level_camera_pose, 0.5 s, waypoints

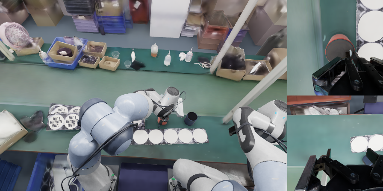R 578 863 303, 0 100 -1, -100 0 5, 88. L 175 1013 476, -1 100 0, -4 0 -100, 15. Camera 1123, 2 83 55, 100 -3 0
R644716326500600499400500505088 L544753369499600500496500400015

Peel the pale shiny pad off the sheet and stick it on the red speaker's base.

L544739369499600500495500400058
